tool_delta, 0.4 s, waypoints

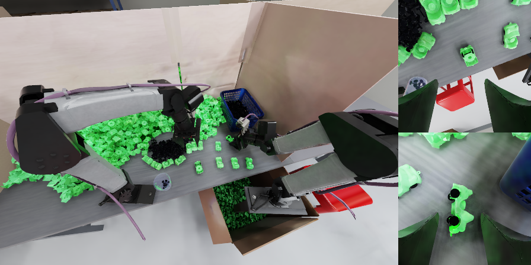R 191 550 360, -64 51 57, 67 1 74, 56. L -47 423 262, 20 98 7, 98 -19 -8, 64. Camera 569, -1 79 61, 100 2 0

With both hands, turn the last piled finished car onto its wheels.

R499502501500500500499 L500500500500500500501
